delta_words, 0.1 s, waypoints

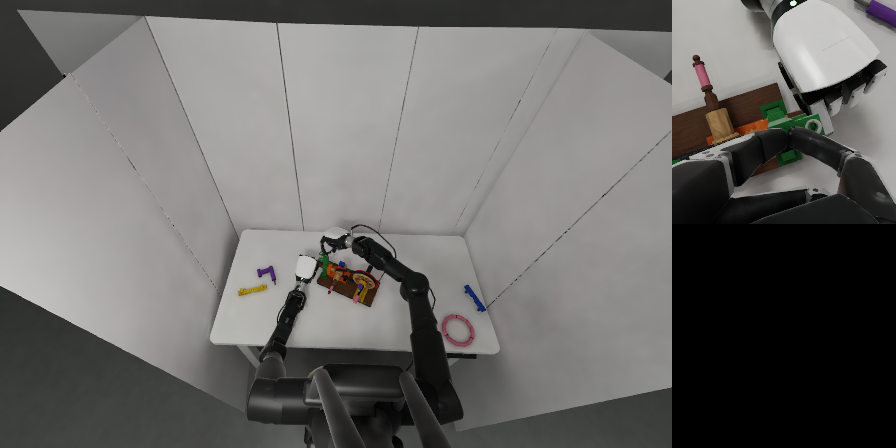R -29 1026 680, -30 93 -23, -72 -6 69, 0, tips -4 142 171, -4 161 172, -9 119 109, -35 125 113, -59 129 105. L -70 1157 716, 29 71 65, 30 -71 64, 14, tips 6 133 178, 7 169 177, 12 121 112, 39 124 115, 64 129 106. Camera 1200, 1 77 64, 100 -1 0

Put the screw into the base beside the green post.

R right 1 down 9 near 3 tipnear 1 tipright 1t500501500i500499499m500500500r500500500 L right 1 up 2 away 3 tipaway 0 open 18t500499500i500499500
